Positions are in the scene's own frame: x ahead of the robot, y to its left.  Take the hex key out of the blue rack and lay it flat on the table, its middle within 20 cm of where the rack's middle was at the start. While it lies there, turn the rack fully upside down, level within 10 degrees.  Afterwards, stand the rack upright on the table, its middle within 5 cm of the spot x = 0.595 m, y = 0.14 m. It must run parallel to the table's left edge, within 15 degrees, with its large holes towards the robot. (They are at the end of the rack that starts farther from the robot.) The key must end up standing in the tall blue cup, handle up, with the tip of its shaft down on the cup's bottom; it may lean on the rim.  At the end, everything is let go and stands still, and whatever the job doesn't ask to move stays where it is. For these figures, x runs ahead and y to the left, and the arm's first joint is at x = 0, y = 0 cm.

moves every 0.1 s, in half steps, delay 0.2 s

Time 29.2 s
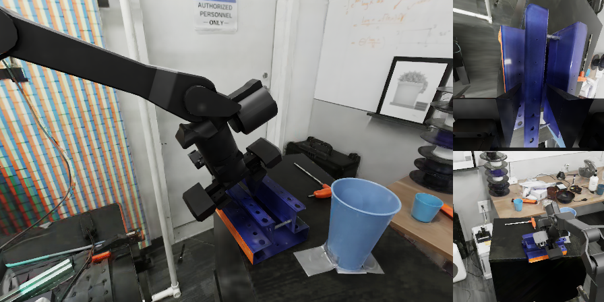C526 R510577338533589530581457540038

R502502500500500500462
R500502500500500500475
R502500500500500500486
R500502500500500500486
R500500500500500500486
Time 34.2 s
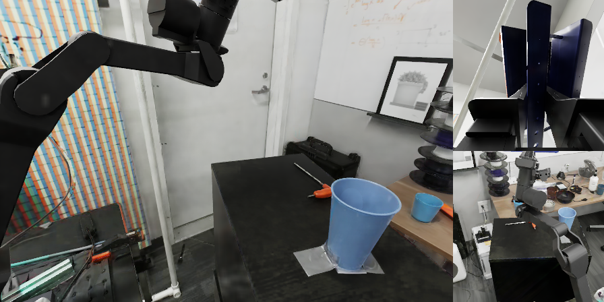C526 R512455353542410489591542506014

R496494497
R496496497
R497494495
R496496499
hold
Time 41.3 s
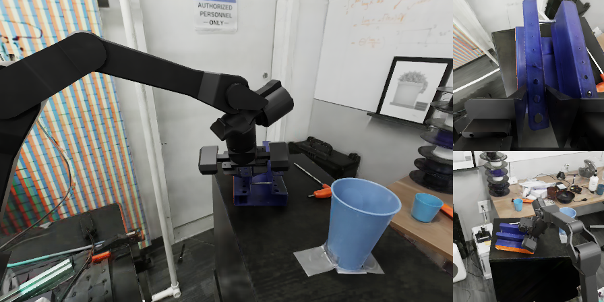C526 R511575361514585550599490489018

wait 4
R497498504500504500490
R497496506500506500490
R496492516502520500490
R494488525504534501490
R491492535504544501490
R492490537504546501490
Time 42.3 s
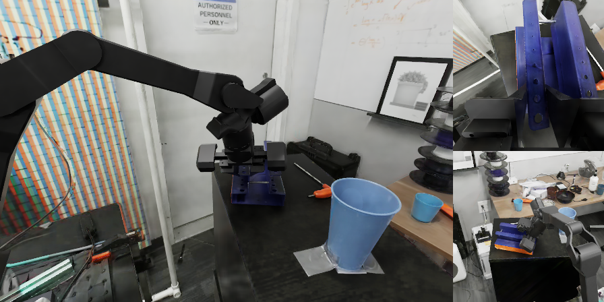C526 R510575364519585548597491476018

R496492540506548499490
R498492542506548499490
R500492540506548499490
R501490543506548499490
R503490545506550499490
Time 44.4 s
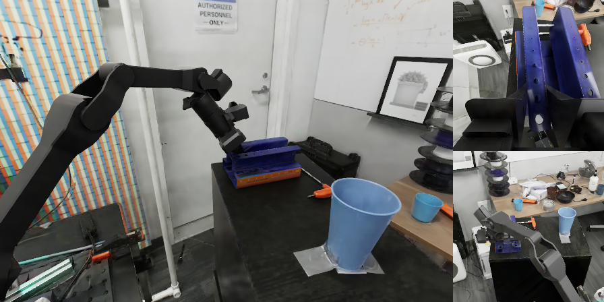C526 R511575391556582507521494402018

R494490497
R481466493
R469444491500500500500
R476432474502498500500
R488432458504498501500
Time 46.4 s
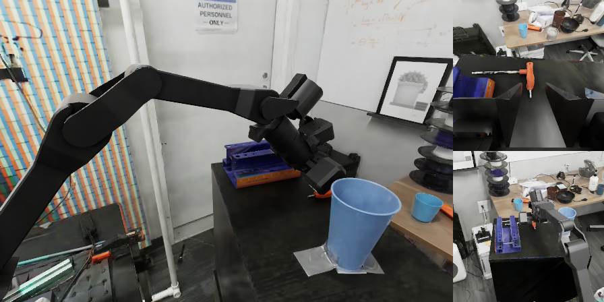C526 R553573355564575519527501404039

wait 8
R502504500
R504506503
R516524504
R522540512
R525542510502500500496
R521540507
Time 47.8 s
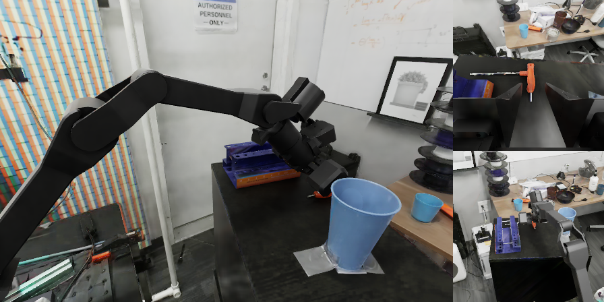C526 R556577355564574518527500404039

R517526507500500498495
R513522506
R510514502
R506508501
R502502502500500500467
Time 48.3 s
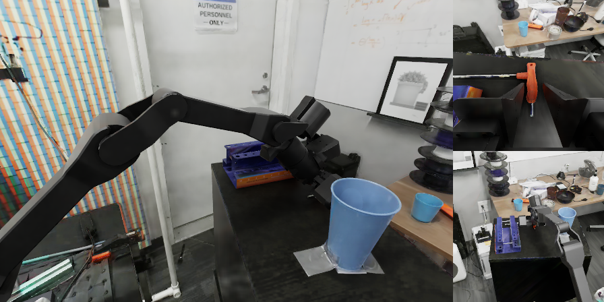C526 R560584357565574519527501404032

R500502502500500500468
R498502500500500502481
R500504498500500502485
R500500502500500500485
R500504500500500500485
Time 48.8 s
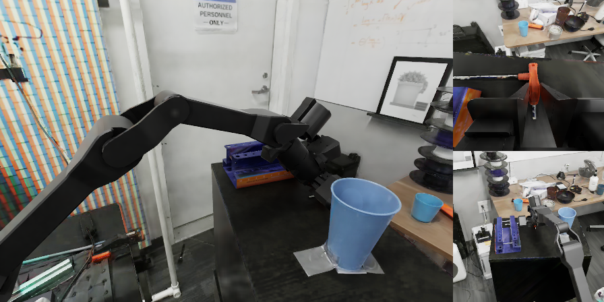C526 R560584357565574519527501404015

hold
hold
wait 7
R500494500
R500490500
R500464500502500498490
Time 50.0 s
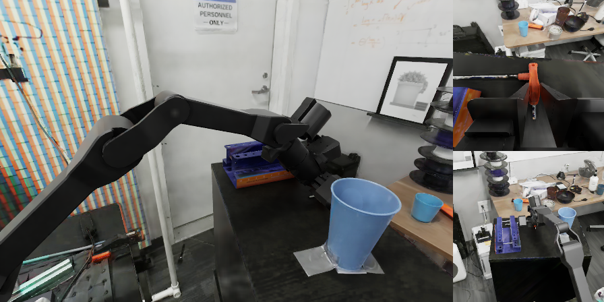C526 R560584357564574518527500404015

R502440502
R500412500503500492490
R498396498506500487490
R492388485501494480490
R488380472493488477490
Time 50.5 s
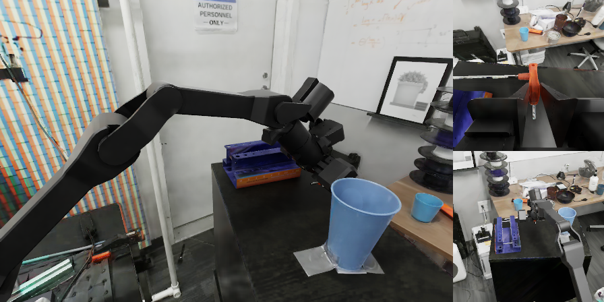C526 R560570357567571520527502404015

R485378455483478469490
R485382443473474463490
R485390437466472460490
R484392435462474458490
R484398431458476455490
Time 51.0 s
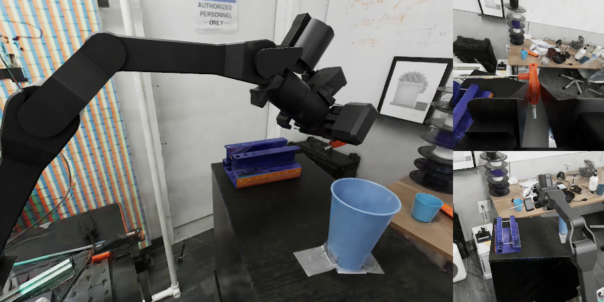C526 R556539344581553524544473414015

R484402431454478455490
R482416432450482454490
R484428433450486454490
R484438435450490456490
R484442435448492456490
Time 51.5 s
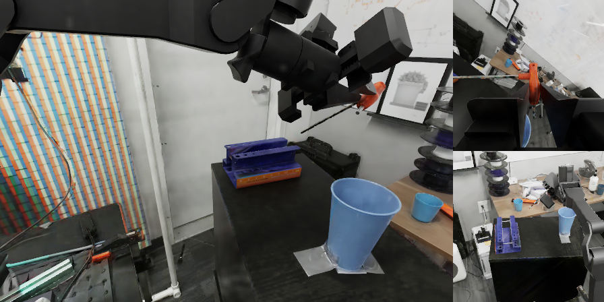C526 R553518327593529523537427443015

R484452435446496457490
R484462435446500457490
R485470439449504462490
R488478446451504464490
R491486466467504477490
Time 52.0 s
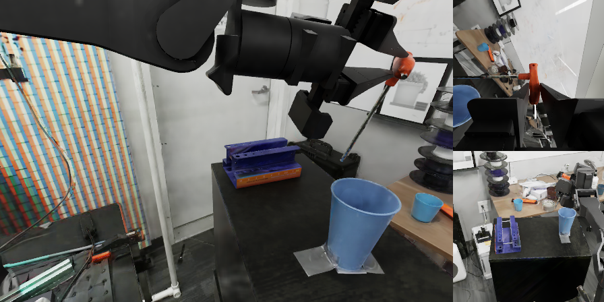C526 R550508311598505518508402484015

R495492481484502487490
R497494495497500495490
R498496498
R500496498
R498494498
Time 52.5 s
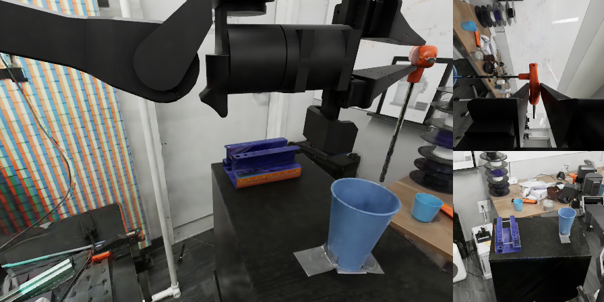C526 R549507307599499517500400495015

R498496498
R498494500
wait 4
R500506500
R498512500
R494540497504500501490
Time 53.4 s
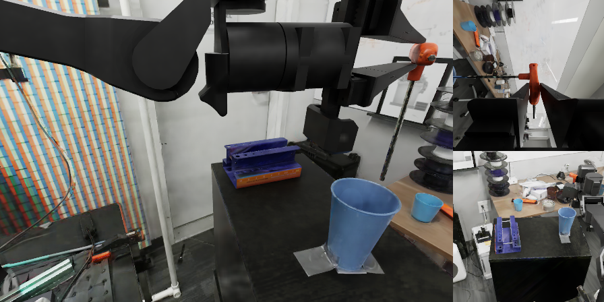C526 R549507307598499517499400495015

R491566493508500501490
R489584490510500502490
R487590490512498500490
R490590488512498498490
R490586488513500496490
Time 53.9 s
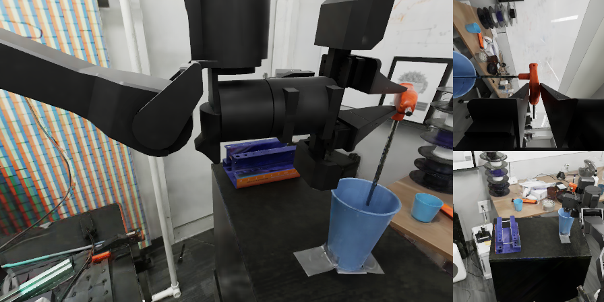C526 R547522306598498517499401489015

R490584486513500496490
R492580487513500494490
R492564487511500496490
R493554491507500497490
R495536493505500497490
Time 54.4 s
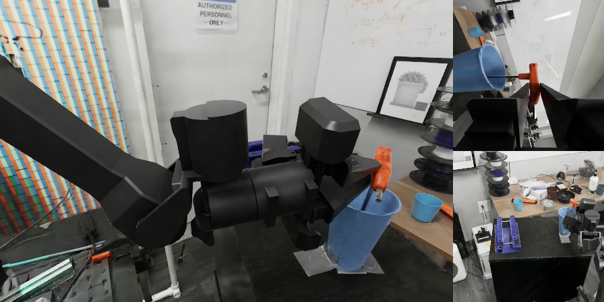C526 R544542302598491517495402478015

R497530495504500499490
R498518498
R498510500
R500506498
hold
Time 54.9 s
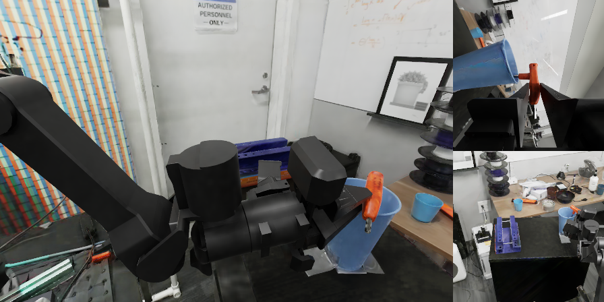C526 R543548301598489517494403476015

hold
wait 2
R498506500
R496512497
R496512499
R498508502
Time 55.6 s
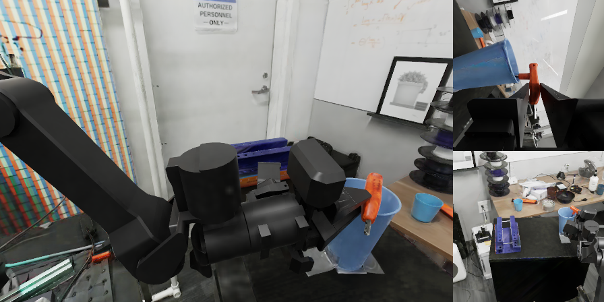C526 R543548301598489517493403475015

R500506500500500500514
R500506500500500500512
R500506500500500502512
hold
hold
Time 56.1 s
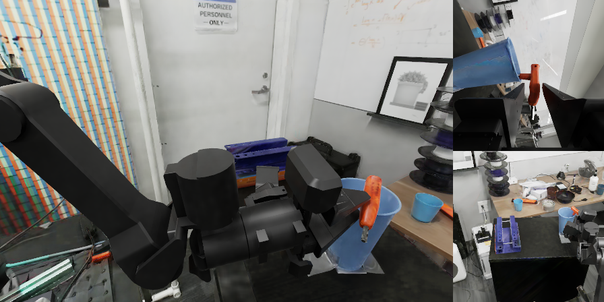C526 R543550301598490516494403476027

hold
hold
R496500499
R490500498
R465500493
R443500489
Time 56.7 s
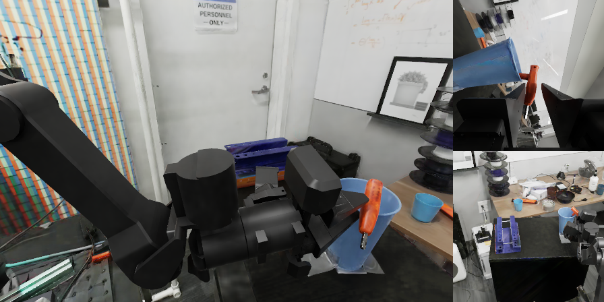C526 R541550301598489516494403476027

R422490484500500500514
R411480484500498500514
R410470482500500500523
R412466482500500502513
R441478491500500502512
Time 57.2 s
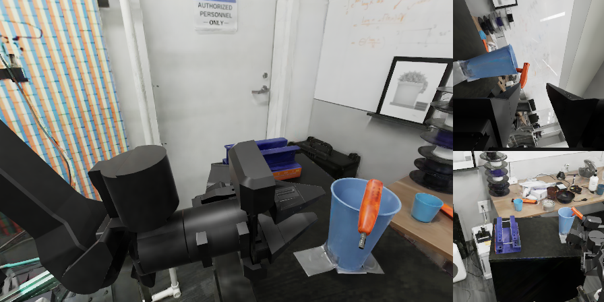C526 R521544297598489517493403476053

R468488495
R490496498
hold
hold
hold
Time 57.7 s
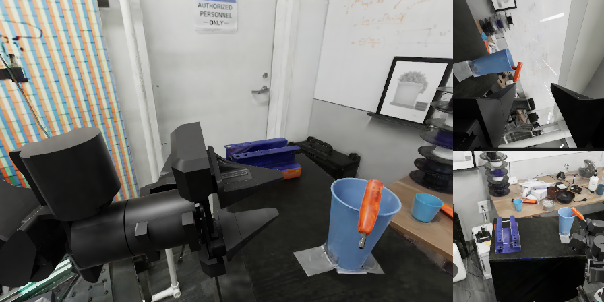C526 R515542296598489517493403476059

hold
R506504501
R512508502502502498500
R538524504511504496489
R562538506516508490489
R580544504518510489486
R586542505518510489495
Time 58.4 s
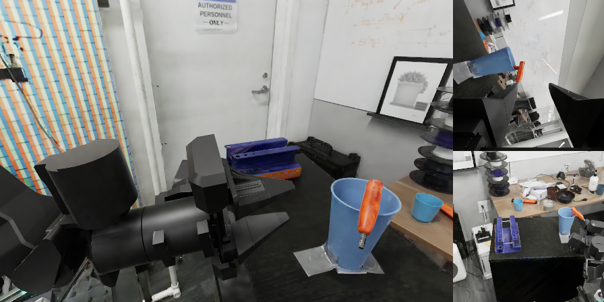C526 R522547297598486513490405470043

R582522505514508490489
R574508505507504491500
R558494505503500494495
R546490505
R528492502
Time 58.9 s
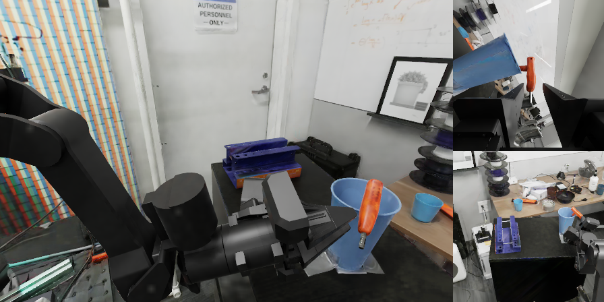C526 R541552298597477506481409462031

R516496502500500498500
R504498501500500498468
R502500500500500500468
R500500500500500500482
R500498500500500500485
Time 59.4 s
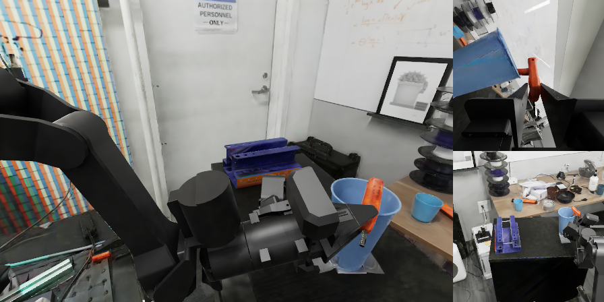C526 R544551298597477506481410462016

R500498498500500500485
R500500500500500500485
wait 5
R502496502
R501496504498500502490
R503494507491502507490
R504488513484502512490
R507480517480500513490
R507482519477500515490
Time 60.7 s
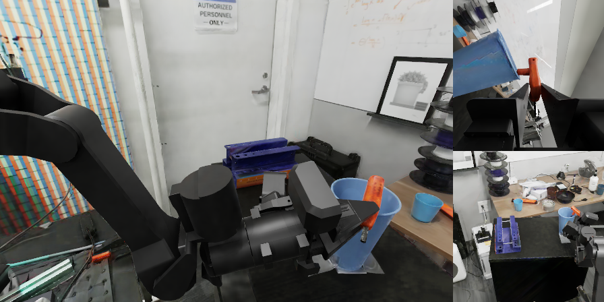C526 R545549300598481507484407467016

R507484519477500517490
R509486522477500517490
R510488524477500517490
R512492526477502517490
R512494528475502518490
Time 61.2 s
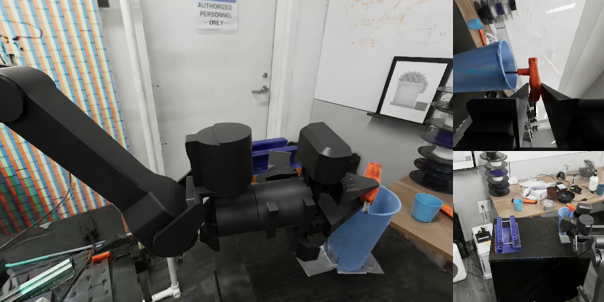C526 R547546305599496511498401486016

R512494526475502518490
R512496526477500515490
R512504526479500515490
R513508522482500513490
R511508520484500512490
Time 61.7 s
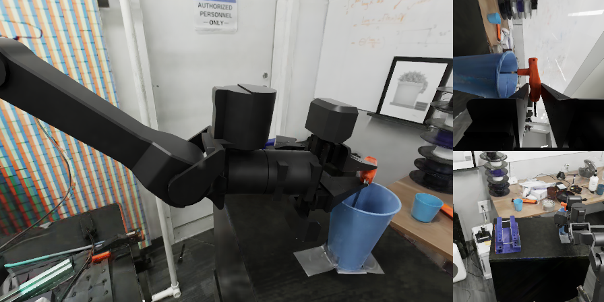C526 R550545312599514509513401507016

R508506511489500506490
R505504507493500503490
hold
hold
hold
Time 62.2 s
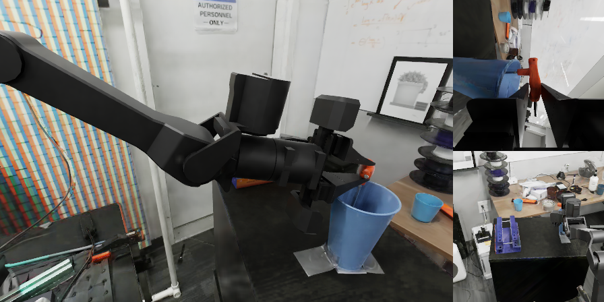C526 R552546315598518508517403514016

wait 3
R500504500
R500506502
R500502500502502500514
R500502500500502500514
R500504498500500502513
R500504498
hold
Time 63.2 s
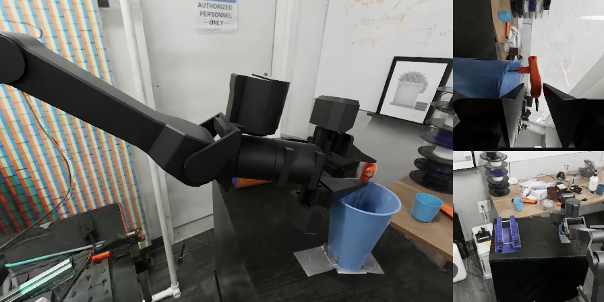C526 R552546315598519508518403514029

hold
hold
hold
R496500499
R492498501
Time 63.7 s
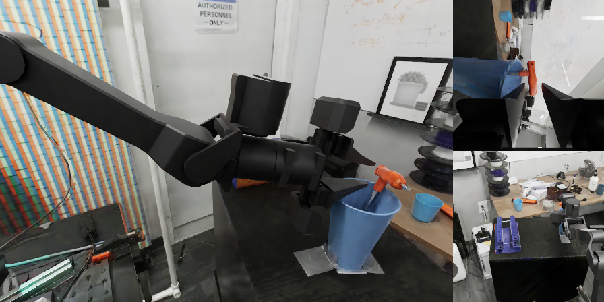C526 R552546315598519508518403514028

R472498498
R456494497
R444490497500500500506
R438488494500500500506
R426478493500500502516
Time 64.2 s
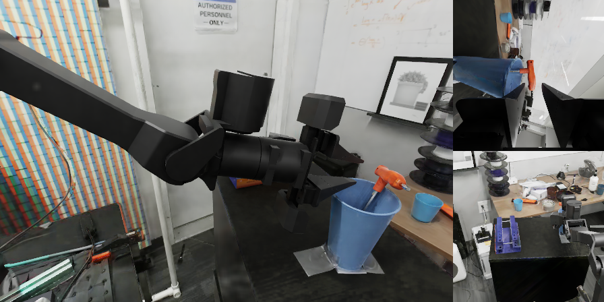C526 R544544314598519508517403514029

R418470491500500502512
R416468491500500502519
R420470494500500500510
R448482498500500500510
R472492498
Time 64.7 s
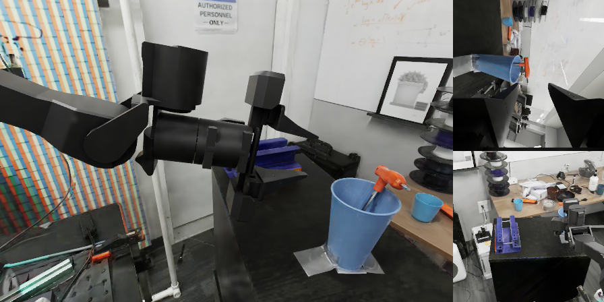C526 R525537312598519508517403514059

R490498496
hold
hold
hold
hold
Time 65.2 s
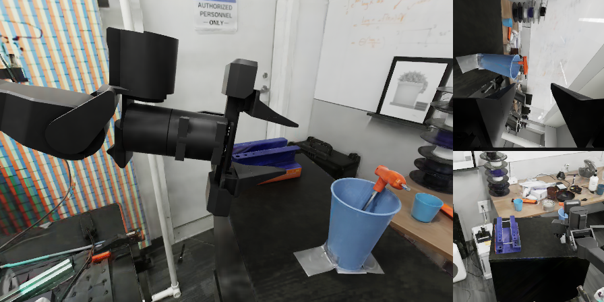C526 R521535312598518508517403514059

hold
hold
hold
hold
hold
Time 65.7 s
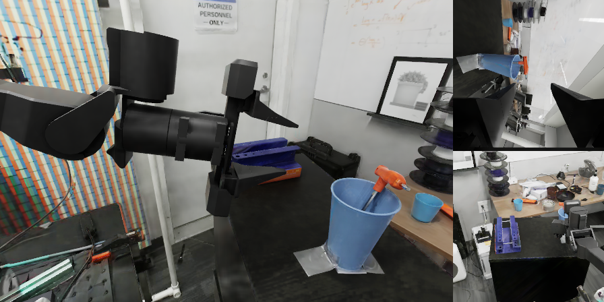C526 R521535312598519508518403514059

hold
hold
hold
hold
hold
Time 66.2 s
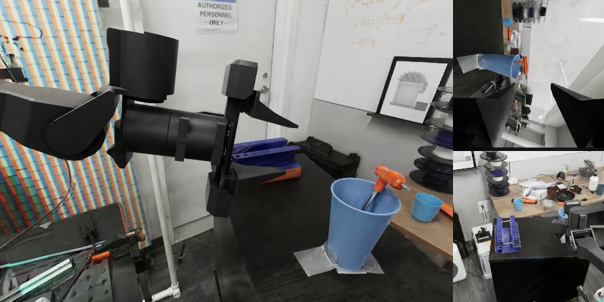C526 R521535312598519508518403514059

done
